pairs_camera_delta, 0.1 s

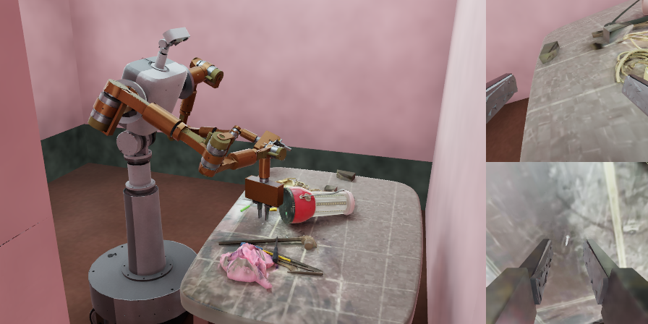R 82 216 1839, -1 94 34, 79 21 -57, 23. L 214 -40 2310, 87 45 -19, -44 56 -70, 84. Camera 872, 0 -94 -34

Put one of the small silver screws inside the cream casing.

R: position x=-1 y=+10 z=+4 rotation rx=+0.1 ry=+0.1 rz=-0.2 grip=-1 | L: position x=+1 y=-2 z=-1 rotation rx=+0.1 ry=+0.0 rz=-0.1
